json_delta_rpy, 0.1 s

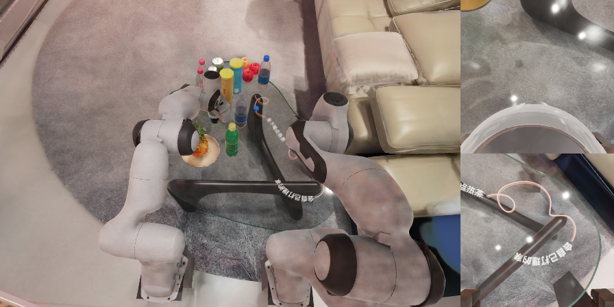R 362 -298 309, 0 0 -100, -64 -77 0, 78. L 723 97 41, 0 0 -100, -71 -71 0, 61. Camera -181 -21 1175, 51 2 -86, 4 -100 0

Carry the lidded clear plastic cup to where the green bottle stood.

{"left": {"grip": 1.00}}
